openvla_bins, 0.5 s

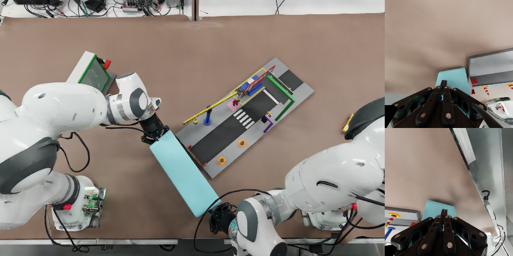R 75 341 927, -46 -1 89, -55 79 -28, 0. L -134 79 1003, 27 75 60, 90 -41 11, 0. Camera 1045, -1 -34 -94

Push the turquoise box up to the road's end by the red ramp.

135 123 130 128 128 127 0 135 123 130 128 127 127 1
